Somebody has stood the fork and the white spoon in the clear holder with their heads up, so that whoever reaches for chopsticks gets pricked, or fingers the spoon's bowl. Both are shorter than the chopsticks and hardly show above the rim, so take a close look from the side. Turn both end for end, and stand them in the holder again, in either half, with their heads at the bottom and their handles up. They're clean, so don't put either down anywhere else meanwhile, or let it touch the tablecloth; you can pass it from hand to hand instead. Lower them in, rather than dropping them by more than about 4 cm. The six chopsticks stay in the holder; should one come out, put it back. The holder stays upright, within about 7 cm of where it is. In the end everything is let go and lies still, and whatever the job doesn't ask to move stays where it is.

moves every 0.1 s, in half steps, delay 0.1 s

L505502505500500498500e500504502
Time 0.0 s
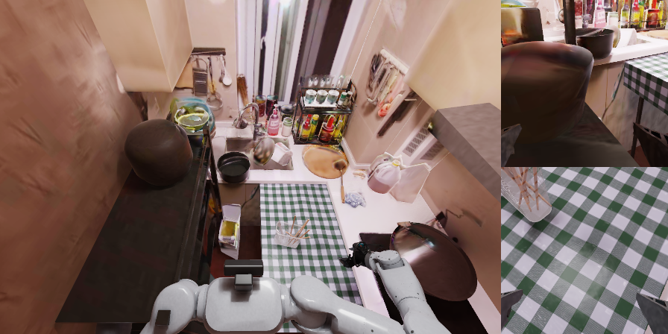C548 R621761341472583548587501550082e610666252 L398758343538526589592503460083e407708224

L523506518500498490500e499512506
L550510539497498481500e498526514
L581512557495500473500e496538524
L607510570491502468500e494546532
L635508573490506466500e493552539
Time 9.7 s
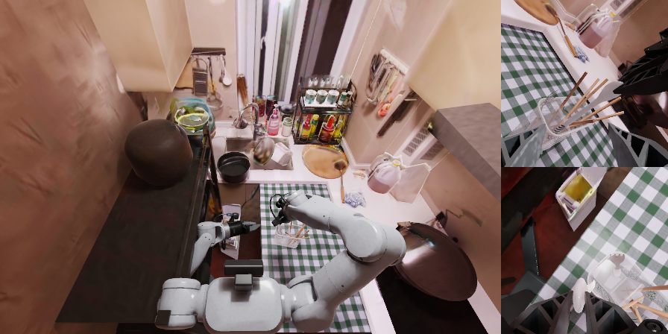C548 R538732370482596520582504557008e579625300 L514735367589531534545429446046e415746287

R523428518509514532493 L517458542494502489500
R533456510506518536493 L513474529490504488500
R533468510506518536493e555532453 L514474525490504486500e489480537
R531472510506518536493e550534456 L510476522491504484500e478474535
R535474510506518536493 L506482521492504488500
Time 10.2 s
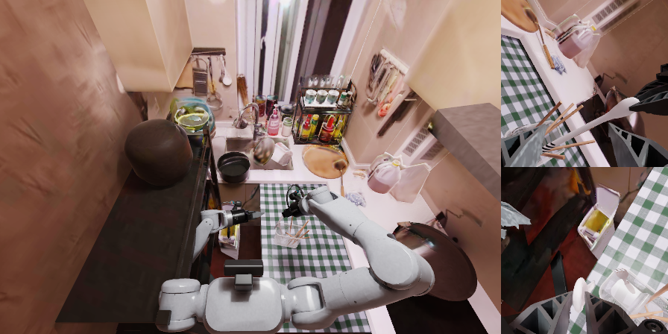C548 R543718372459587527585525547008e591630287 L519725376594522528533420451046e416743301

R533474510506518536493 L508482522490502488500
R533474510506518536493 L512478523490502486500e493480529
R532472512506518536493 L513478521491504484500e486476532
R535474510506518536493 L508482522492504488500
R535474510506518536493 L508482522490504488500
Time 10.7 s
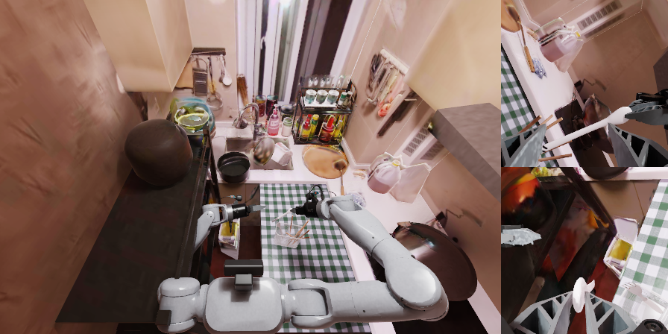C548 R551712373439570538579549536008e602639277 L521720381596512524522412457046e414739308

R535474510506518536493 L511476520490504486500
R535474510506518536493 L513476521490504486500e501484527
R535476508504518533493 L513476521491504484500e497480528
R535476508504516533493 L510482522492502488500
R535476508504516535493 L510482522490502488500
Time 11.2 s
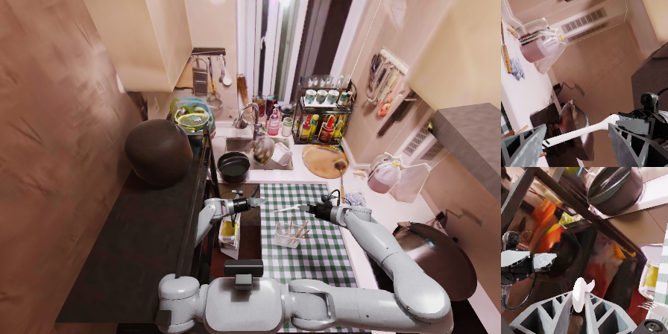C548 R559706375427546550564571528008e606646271 L524714386598502520509407464046e415736314

R537478509504518535493 L515476521491504484500
R535480506504518533493 L515476521491504484500e512488526
R535478506504518533493 L519478520488504486500e509484528
R535478506504516533493 L520480522490504488500
R535480506504516533493 L522478522490504486500
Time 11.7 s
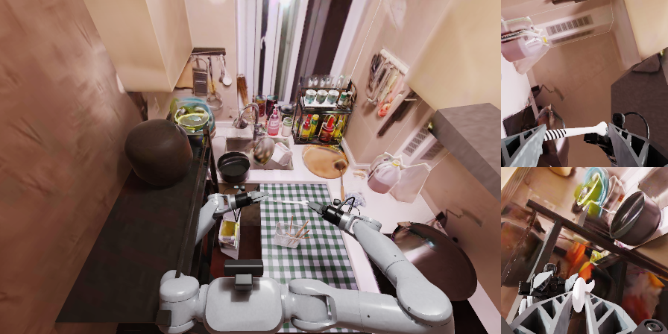C548 R567700377425521562542588523008e608650268 L527709391598491517496404473046e419734319

R535480508504518535493 L523476518491504484500
R535480506504516535493 L523476518491504484500
R534480504502516533493 L523478518490504486500e518486526
R530486505501514527493 L522480516492504488500e512482524
R522488504502510523493 L518486513494504491500
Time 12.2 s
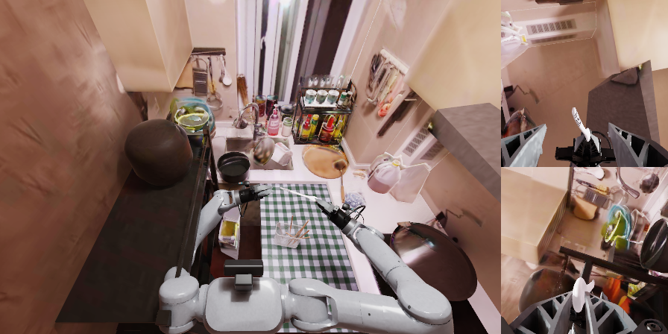C548 R576694378432496573517596521008e610653267 L532703396597480515483403482046e425733324

R512494502502506513493 L511492508497502495500
L508498501
hold
hold
hold
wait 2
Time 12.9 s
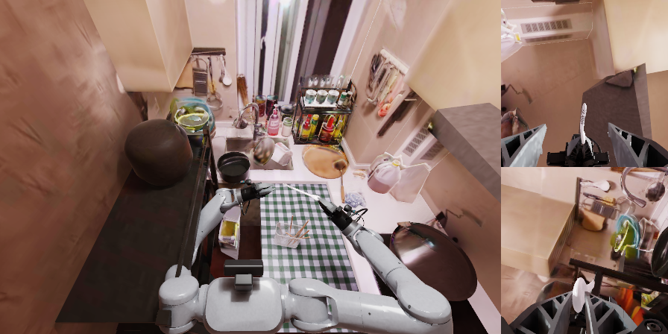C548 R578693379435490575511597521008e610654267 L533702397596478514480403484046e427731327

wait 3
L530490503e520494514
L586472509505502507500e558480539
L603464502506504509500e569474545
L559472498506502503500e540484525
L514492499
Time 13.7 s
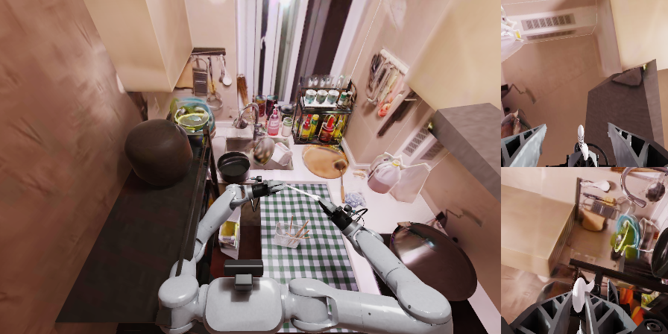C548 R578693379435490576511597522008e610654267 L547697398597481513484403481046e435729332

hold
hold
hold
hold
L498502502498500500460
L498502502498500500460
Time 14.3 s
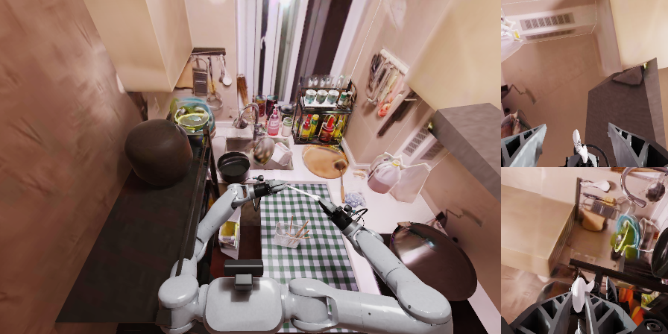C548 R578693379435490576511597522008e610654267 L548697398597481513484403481038e436728332

L500502502500500500469
L500502502500500500489
hold
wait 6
R500500500500500500523
R500500500500500500523
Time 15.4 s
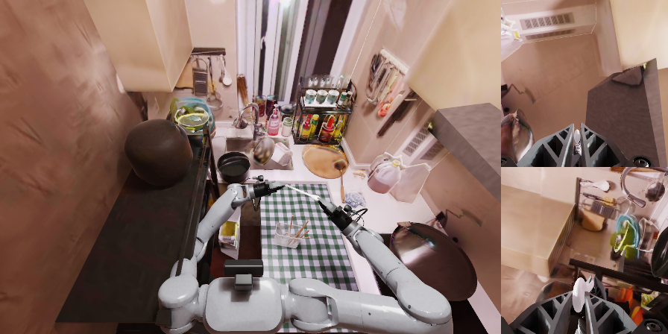C548 R578693379435490576511597521010e610654267 L548697399597481513484403481005e436728332

R500500500500500500517
L501498496
L501498496
hold
hold
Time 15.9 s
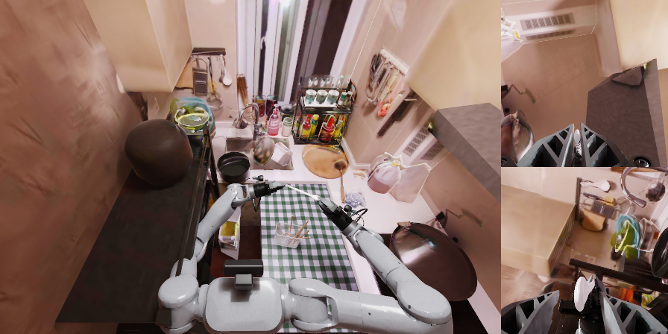C548 R578693379435490575511597522029e610654267 L548697399597481513484403481005e436728332

R508496491500500500516
R517494485500500500516
R517496485500500498509
R529480473
R544462459
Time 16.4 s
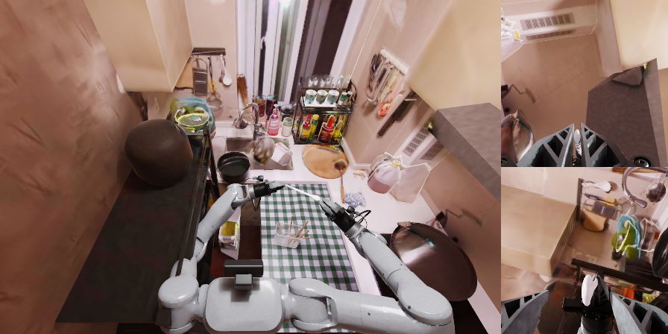C548 R580691375435490575510597522044e609652266 L548697398597481513484403481005e436728332

R547460462
R541466467
R522482482
R509494494
hold
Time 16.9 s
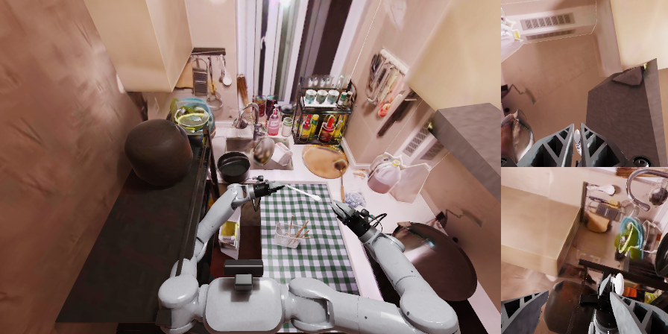C548 R588684368435490575511597522044e605646261 L548697398597481513484403481005e436728333

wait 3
L506496489505504505496e499492506
L524486456519512518496e495476517
L542478412538522537496e488450532
L548482381558528553496e484424544
L533502372572530566496e479404547
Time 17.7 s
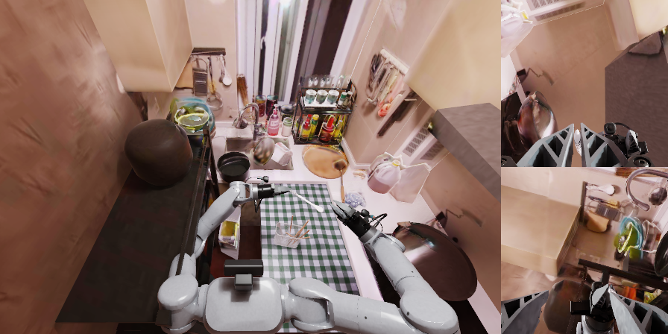C548 R588684368435490575511597522044e604646261 L554696387600500501500406465005e435721336

L509526382582526574496e476392544
L479540411588520575496e475384536
L453546443589516573496e475384524
L437538475584510566496e477390514
L436524497574506554496e481404505
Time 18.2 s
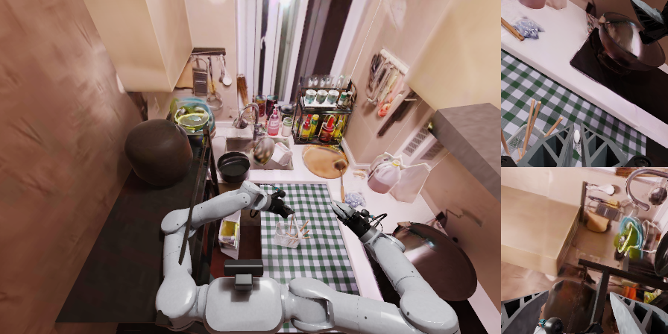C548 R588684368435490575511597522044e604646261 L550706364579561508534467412005e429696345

L446510507558504541496e484424499
L464500508536502525496e490452498
L485496503517502509496e496480499
L495498503
hold
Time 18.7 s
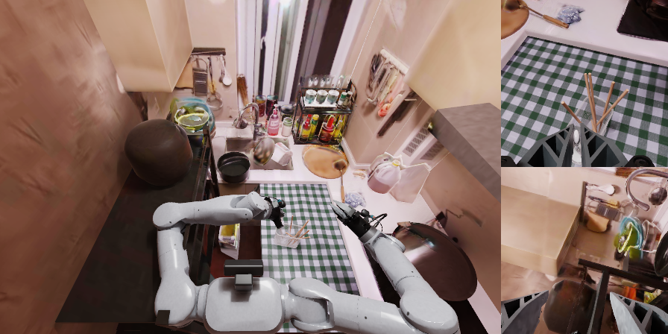C548 R588684368435490575511597522044e604646261 L541708365562572530535508407004e426683345

hold
hold
L503512505498500502496e504500501
L514546515496496501496e508506503
L526588527494490499496e515514505
L532632528492492501496e521522506
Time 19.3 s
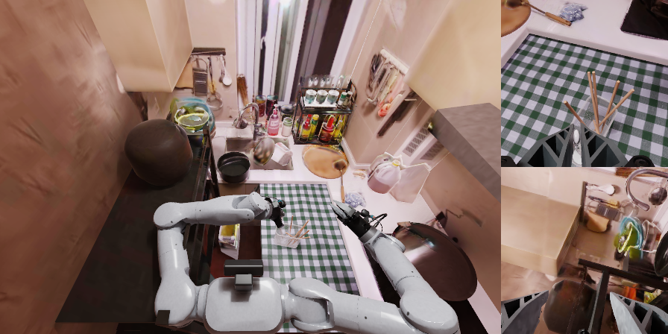C548 R588684368435490575511597522044e604646261 L543714368562572531538507408004e427683345

L528660527494494501496e525526507
L521672520498498502496e525528507
L511668508501506504496e526528505
L500652498503510505496e524526504
L494622491503510505496e518520503
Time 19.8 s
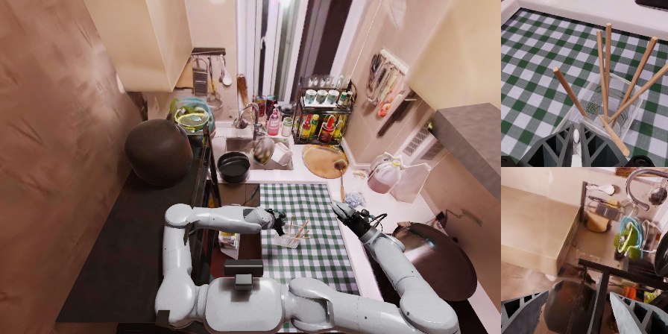C548 R588684368435490575511597522044e604646261 L549748374562572531539506408004e431689347

L494578489503508505496e514512502
L499532494e508506501
L503506496
L504500499
L504498499
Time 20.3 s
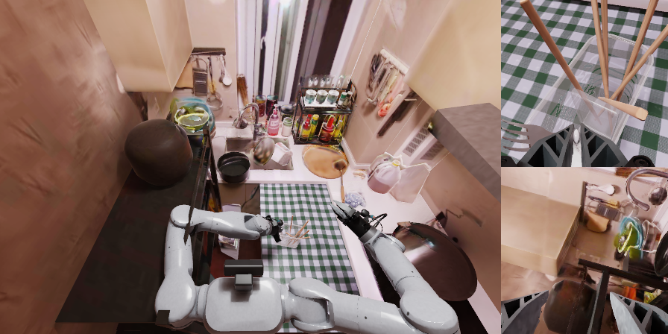C548 R588684368435490575511597522044e604646261 L547765373562573530535509407004e434692347

L504498499
L504498499
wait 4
L500500498500500500524
L500500500500500500524
L500502500500500500517
